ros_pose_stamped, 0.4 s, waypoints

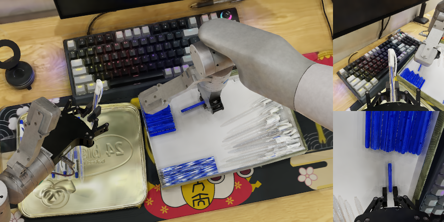R 492 -117 10, 3 2 -100, 96 29 4, 11. L 456 111 132, 68 -65 -34, -67 -74 6, 8. Camera 108 18 1075, 33 -4 -94, -13 -99 0
right_pose: {position: {x: 0.4924, y: -0.1170, z: 0.0102}, orientation: {x: 0.597, y: 0.802, z: 0.017, w: 0.008}}
right_gripper: {position: 0.0110}
left_pose: {position: {x: 0.4565, y: 0.1106, z: 0.1317}, orientation: {x: 0.771, y: -0.279, z: 0.524, w: 0.229}}
left_gripper: {position: 0.0082}

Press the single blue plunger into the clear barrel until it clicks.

right_pose: {position: {x: 0.4916, y: -0.1173, z: 0.0115}, orientation: {x: 0.596, y: 0.803, z: 0.017, w: 0.009}}
right_gripper: {position: 0.0123}
left_pose: {position: {x: 0.4566, y: 0.1102, z: 0.1322}, orientation: {x: 0.771, y: -0.280, z: 0.524, w: 0.230}}
left_gripper: {position: 0.0000}
